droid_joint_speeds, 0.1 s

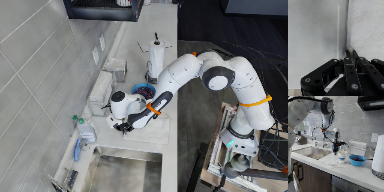R joints 14 39 14 -98 -12 136 -78, 602 292 187, -1 0 -100, -94 -34 1, 9. Camera 245 708 1157, 31 -58 -76, -88 -47 0

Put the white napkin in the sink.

[0.10, -0.15, 0.11, 0.00, -0.05, -0.11, 0.22, 1.00]
